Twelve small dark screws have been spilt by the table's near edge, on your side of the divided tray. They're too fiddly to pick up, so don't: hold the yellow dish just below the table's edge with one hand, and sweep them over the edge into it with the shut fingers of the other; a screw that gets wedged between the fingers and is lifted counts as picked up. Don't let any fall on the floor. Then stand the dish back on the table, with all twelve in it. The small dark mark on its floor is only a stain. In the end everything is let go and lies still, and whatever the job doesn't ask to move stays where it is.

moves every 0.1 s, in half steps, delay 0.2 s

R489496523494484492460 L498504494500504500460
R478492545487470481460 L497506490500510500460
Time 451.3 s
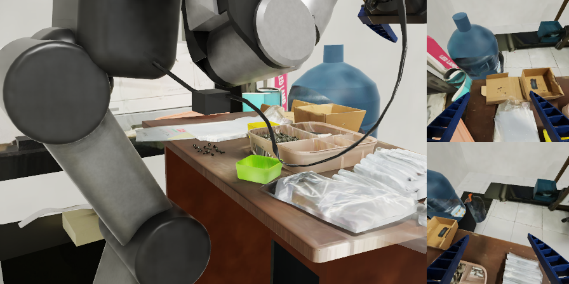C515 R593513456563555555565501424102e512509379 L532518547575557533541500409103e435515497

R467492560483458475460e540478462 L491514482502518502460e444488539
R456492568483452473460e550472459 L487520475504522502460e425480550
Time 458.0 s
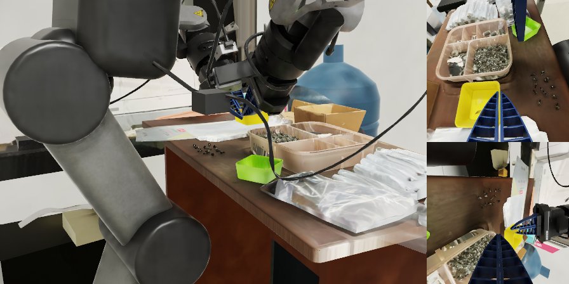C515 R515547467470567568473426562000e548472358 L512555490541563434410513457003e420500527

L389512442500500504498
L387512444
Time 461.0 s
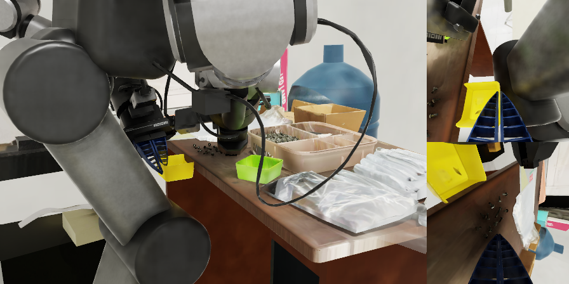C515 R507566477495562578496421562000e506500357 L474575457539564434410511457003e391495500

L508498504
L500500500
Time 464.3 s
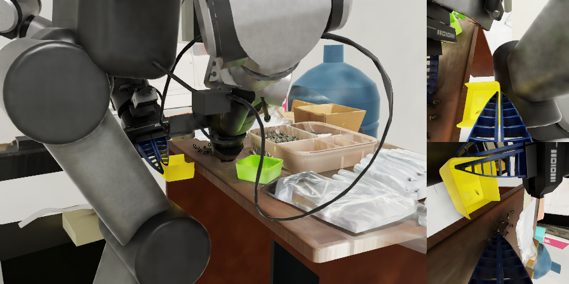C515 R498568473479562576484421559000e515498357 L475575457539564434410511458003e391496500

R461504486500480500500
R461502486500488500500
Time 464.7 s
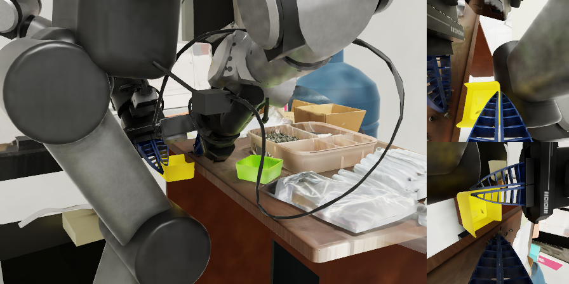C515 R490568470467561572474421556000e524496359 L474575457539564433410511458003e391496500

R479502487
R492494496
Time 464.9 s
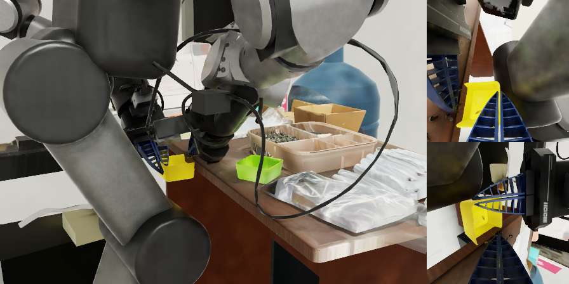C515 R487568469466562571473421556000e522496358 L474575457539564433410511458003e391496500

R500486500
R529484518500504500500
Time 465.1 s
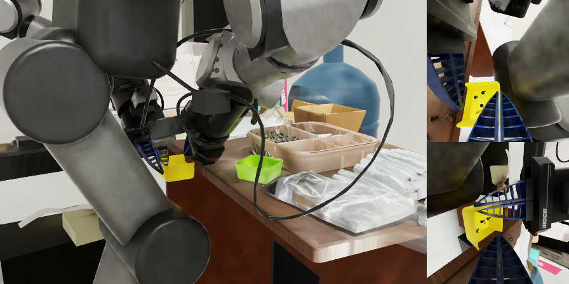C515 R485568468466562571473421556000e521496357 L474575457539564433410511458003e391496500

R552488531500506500500
R578492546500528498500
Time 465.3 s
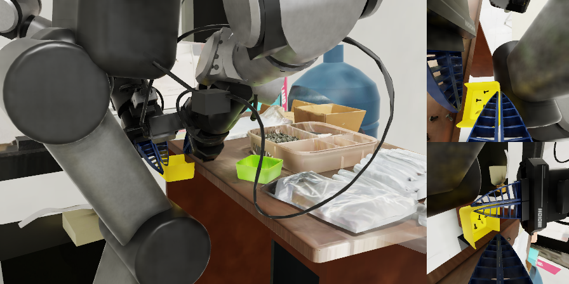C515 R486566469466562571474421556000e521496357 L474575457539564433410511458003e391496500

R591500553500548498500
R564504537500540502500
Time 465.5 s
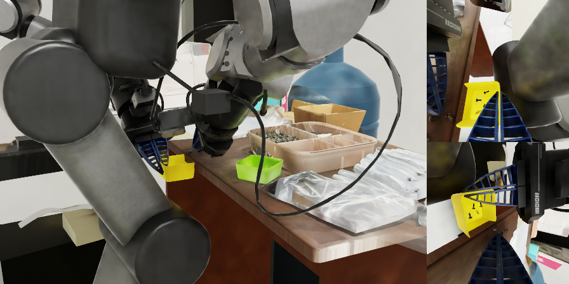C515 R493565473470562573476421557000e521497358 L474575457539564433410511458003e391496500

R545510524500524502500
R524510509500512502500
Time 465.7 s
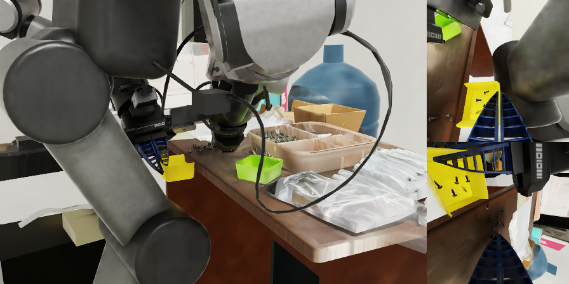C515 R501565478483562577486421560000e513500359 L474575457539564433410511458003e391496500

R508506500
hold
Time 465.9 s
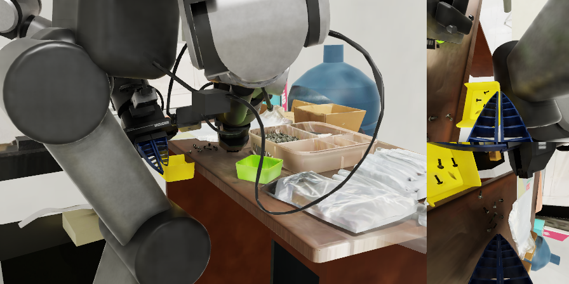C515 R505565480488561578490421561000e509502360 L474575457539564433410511458003e391496500

hold
hold
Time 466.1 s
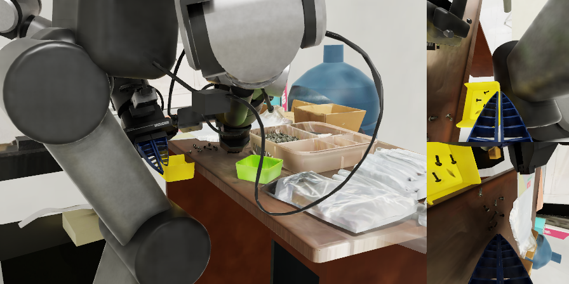C515 R505566480489562578491421561000e509502360 L474575457539564433410511458003e391496500

R500508502 L495500514
R500512502 L489500525
R494512502 L486502531
R488508499 L487500527
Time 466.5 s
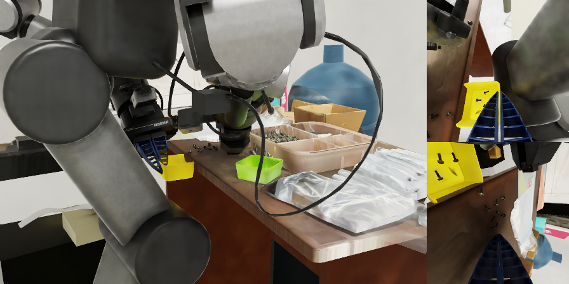C515 R506567480489562578492421561000e509502360 L474575458539564433410511458003e391495501

R474504493500490500500 L493500516
R463504488498482500500 L496500506
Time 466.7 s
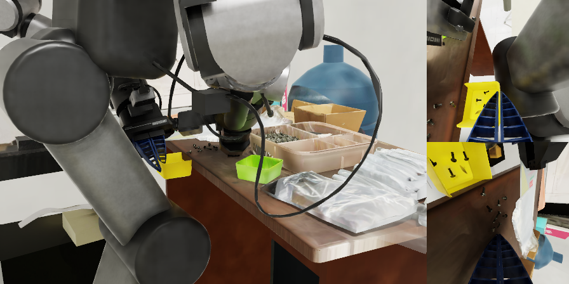C515 R505568480489561578491421561000e509502361 L473575461539564433410511458003e390494503

R461502486498478498500
R457502486500476498500
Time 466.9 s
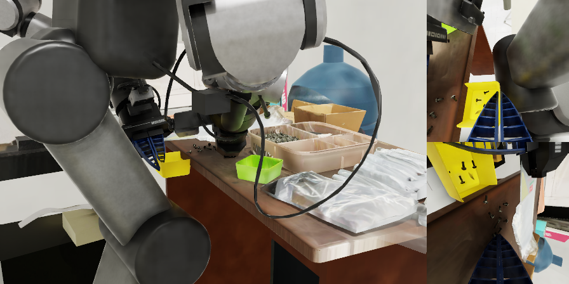C515 R502568480486561578489421560000e510502361 L472575462539564433410511458003e390494503

R457502486500474500500
R459502486500474500500
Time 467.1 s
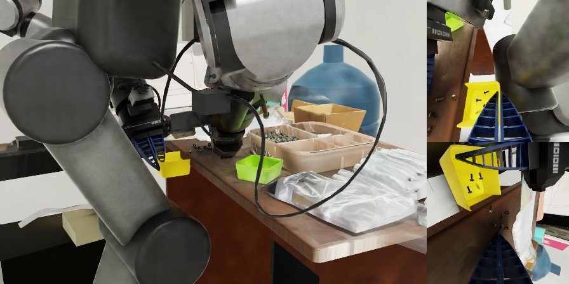C515 R498568478480562576484421560000e514501361 L472575462539564433410511458003e390494503

R461502484500480498500
R461502480498484498500
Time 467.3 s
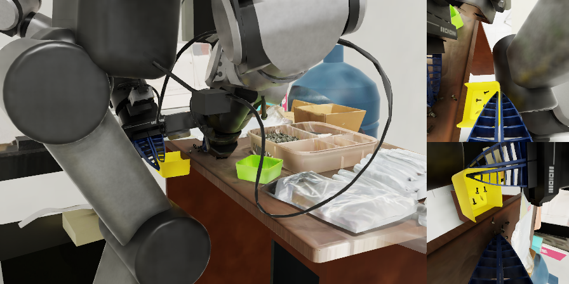C515 R494568477473561574480421558000e519500361 L472575463539564433410511458003e390494503

R461502480498490500500
R465502482
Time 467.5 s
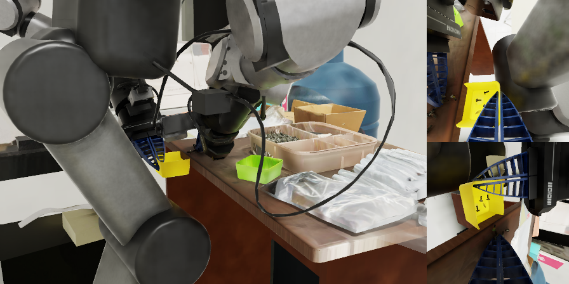C515 R490568476469561572475421556000e522499362 L472575463539564433410511458003e390494503

R469500484
R473500487
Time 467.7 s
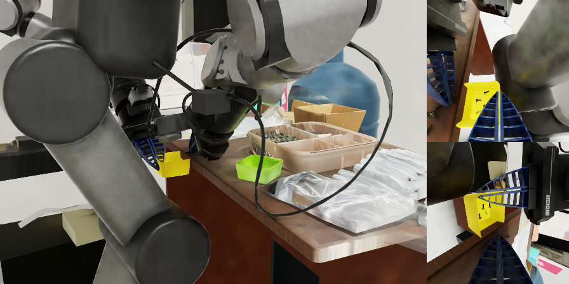C515 R487568474467562571473421556000e521498361 L472575463539564433410511458003e390494503

R488494493
R498486500
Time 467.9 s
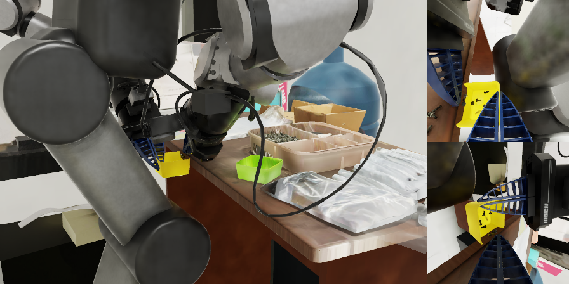C515 R484568473467562571474421556000e519499360 L472575463539564433410511458003e390494503

R529484518500502500500
R556486531500506500500
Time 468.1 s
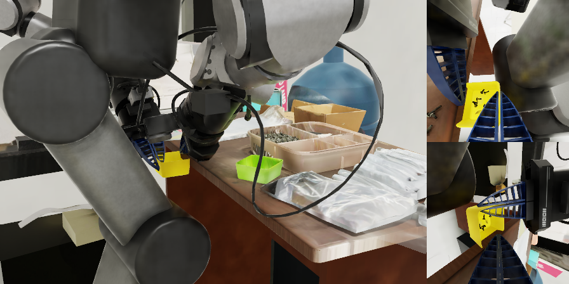C515 R483567472466562571474422556000e519499360 L472575463539564433410511458003e390494503

R586492546502530496500
R598500549500550498500
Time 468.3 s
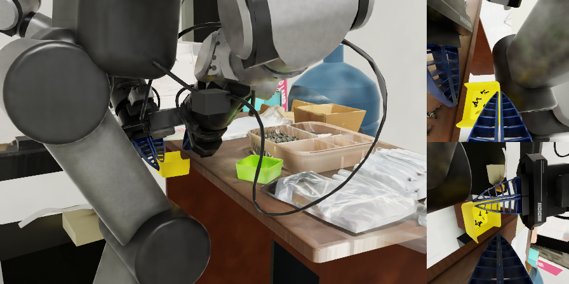C515 R487565474467562571475421557000e519499360 L472575463539564433410511458003e390494503

R566506535498540504500e431526510
R547510524500522502500
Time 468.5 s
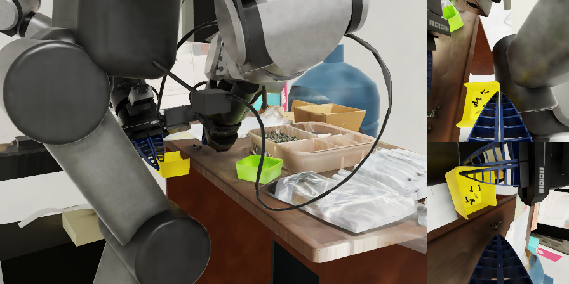C515 R497565480478562576481421559000e517500362 L472575463539564433410511458003e390494503

R523508511500508500500
R508504502
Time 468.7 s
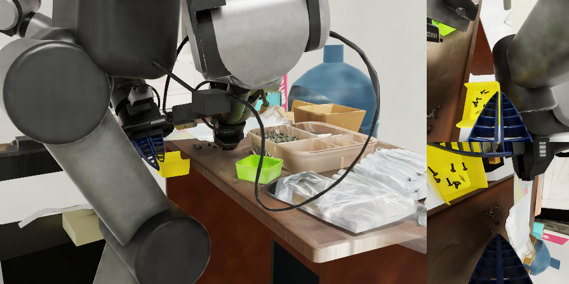C515 R503565483487562578490421561000e510503363 L472575463539564433410511458003e390494503

hold
hold
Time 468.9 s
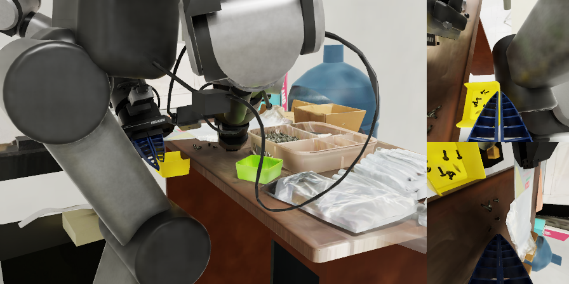C515 R505566484488562578491421561000e510504364 L472575463539564433410511458003e390494503

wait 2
R500506504 L495500510
R500510506 L491500520
R494510504 L489504525
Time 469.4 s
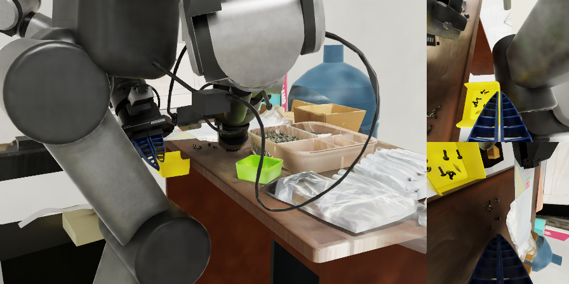C515 R505566484488562578491421561000e510504364 L472575463539564433410511458003e390494504

R488508499 L489504523
R472504495500492500500 L493502514
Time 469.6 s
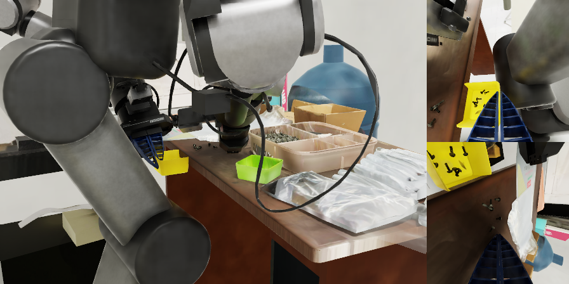C515 R505567485489562578491421561000e509504365 L471575465539564433410511458003e389493505

R458502492500486500500 L498502504
R452502490500480500500e520496499
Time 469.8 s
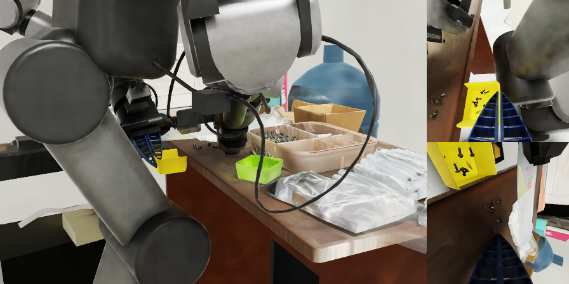C515 R504568485488562578491421561000e509504365 L470575467539564433410511458003e389492505

R450502489500476500500
R455502488500476498500
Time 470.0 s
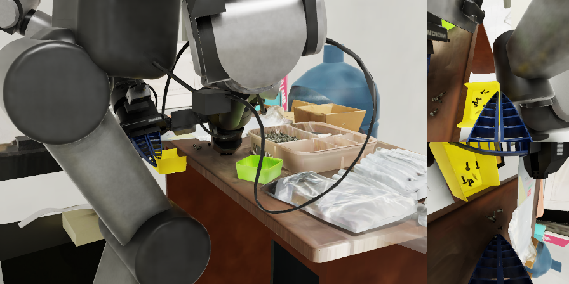C515 R499568484483561577487421560000e511504365 L470575467539564433410511458003e389492506

R455502486498474498500
R453502486498478500500
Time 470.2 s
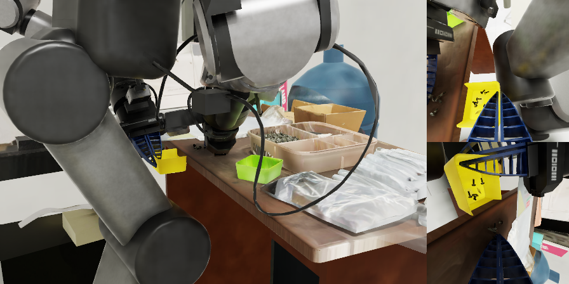C515 R495568483477561576483421559000e514503365 L470575467539564433410511458003e389492506

R455502486500480498500
R457502484500488500500
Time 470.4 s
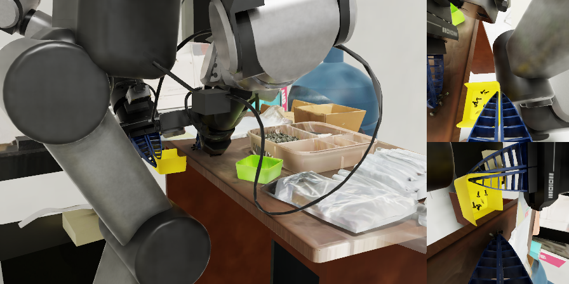C515 R490568482471562573477421557000e518502366 L470575467539564433410511458003e389492506

R463502482
R467500482
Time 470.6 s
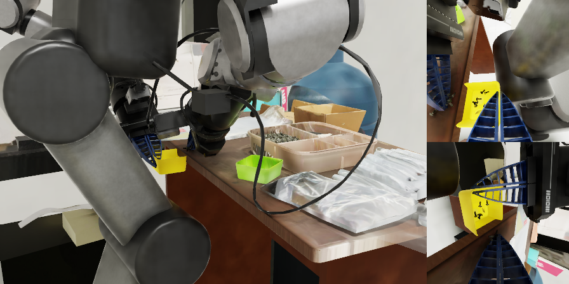C515 R486568481467562572474421556000e519502366 L470575467539564433410511458003e389492506

R471500484
R486494493
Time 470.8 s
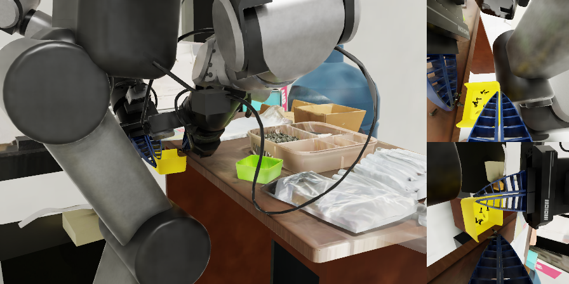C515 R483568479467562571473421555000e518502365 L470575467539564433410511458003e389492506

R494486498
R525482517500502500500
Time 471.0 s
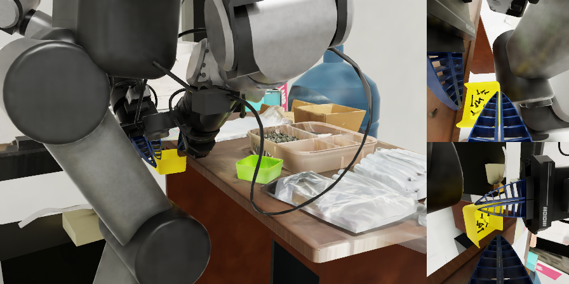C515 R481568478466562571473421556000e516502364 L470575467539564433410511458003e389492506

R552486533500506500500
R580490550502528498500
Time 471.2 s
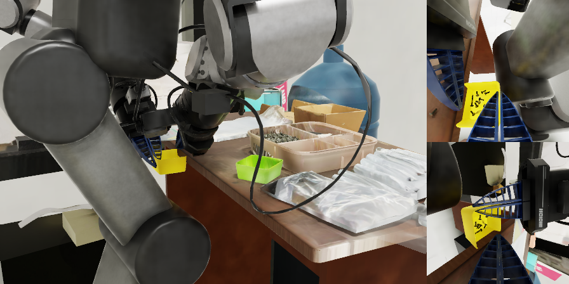C515 R481566479466562571474422556000e517502365 L470575467539564433410511458003e389492506

R589498555500548498500
R562506537500540502500e425524512
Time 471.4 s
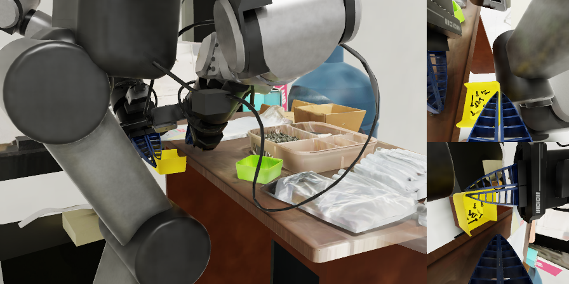C515 R488565483470562573476421557000e516503366 L470575467539564433410511458003e389492506

R541508524500524502500
R521508511500510500500
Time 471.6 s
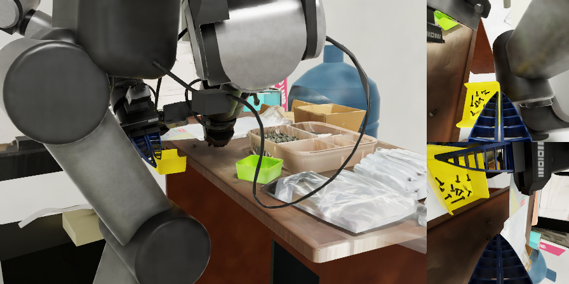C515 R497565488483562577486421560000e509505368 L470575467539564433410511458003e389492506

R506502502
hold
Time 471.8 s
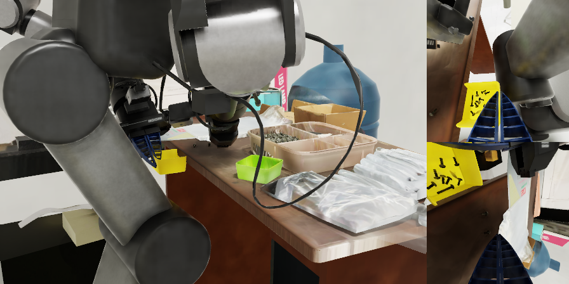C515 R500566490488562578490421561000e506507369 L470575467539564433410511458003e389492506

hold
hold
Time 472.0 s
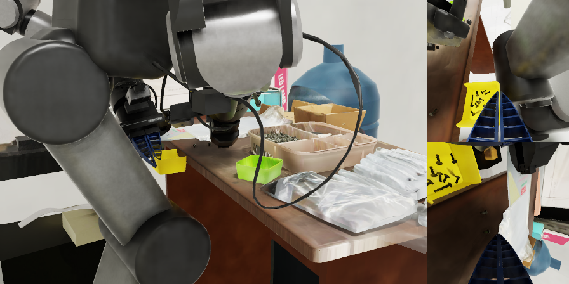C515 R501566490488562578490421561000e506507369 L470575467539564433410511458003e389492506

hold
R500506500 L496500508
R500512502 L493500516500502500498
R494514498 L491500520
R488508497 L495500518
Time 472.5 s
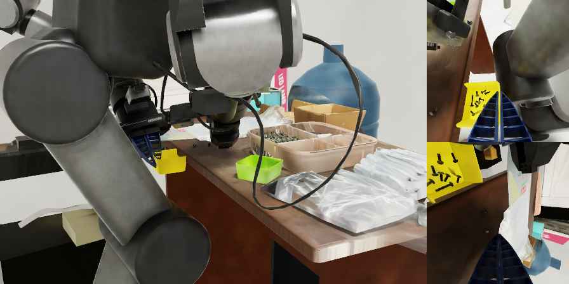C515 R501567490489562578491421561000e506507369 L469575468539564433410511458003e389492506

R474504493500492500500e496500498 L497500510
R463502488498484500500e514496497 L500500504
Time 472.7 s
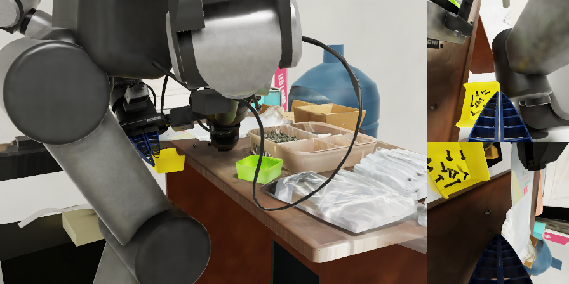C515 R501568490489562578491421561000e505507369 L468575469538564433410511459003e389492507

R459502486498478502500
R459502484500476500500
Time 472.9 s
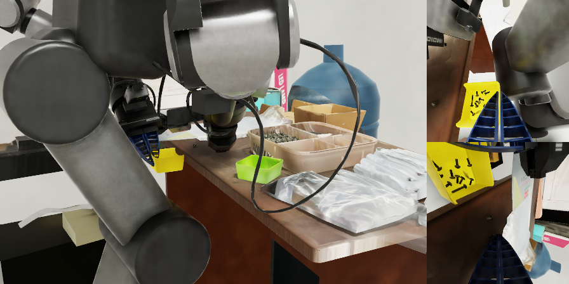C515 R498568490486561578489421560000e506507369 L468575470538564433410511459003e389491507

R461502484500476498500
R457502482500476498500
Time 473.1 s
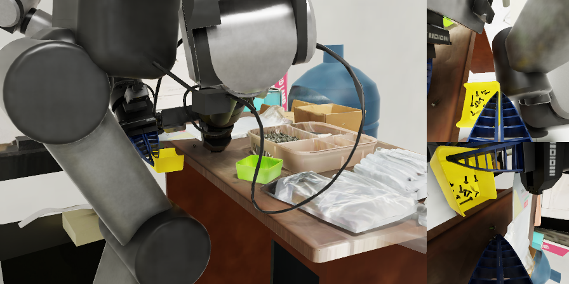C515 R494568488479562576485421560000e510506369 L468575470538564433410511459003e389491507

R459502482500478498500
R459502480498482500500
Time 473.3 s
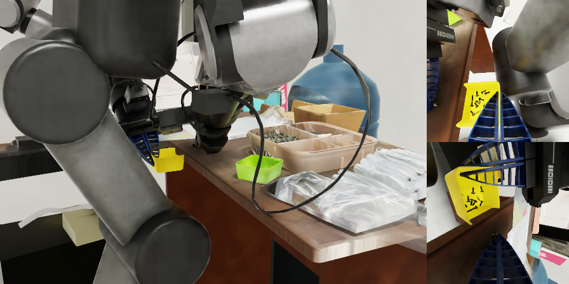C515 R490568486473561574480421558000e514505369 L468575470538564433410511459003e389491507

R463502480498490500500
R467502482
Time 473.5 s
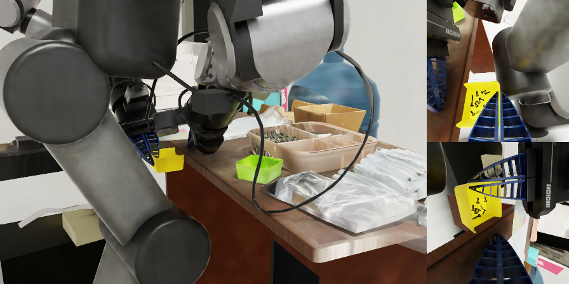C515 R486568485468561572475421556000e517504369 L468575470538564433410511459003e389491507

R469502484
R473502487
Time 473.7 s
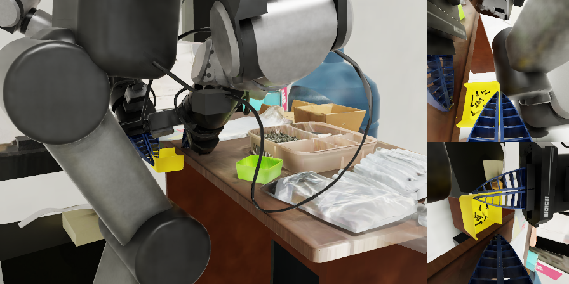C515 R483568483467562571474421556000e517504369 L468575470538564433410511459003e389491507

R486494493
R496486498
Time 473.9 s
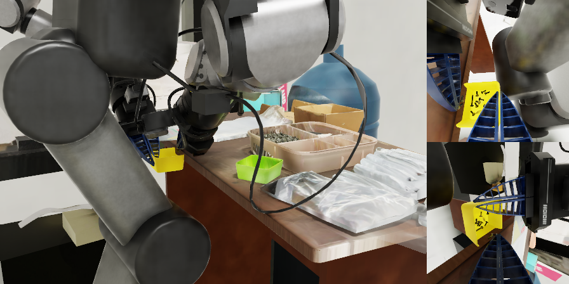C515 R480568482467562571474421556000e515504367 L468575470538564433410511459003e389491507

R520474503500502500500
R540468502500506500500
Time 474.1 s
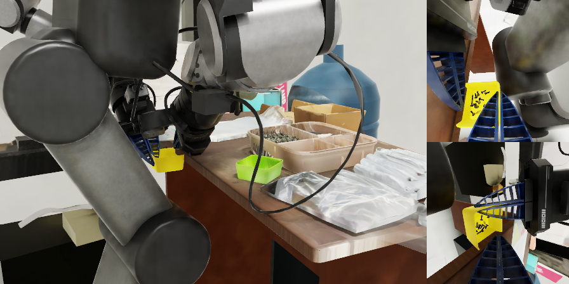C515 R479567481466562571474422556000e514504367 L468575470538564433410511459003e389491507

R571452490500504498500
R593440477496502496500
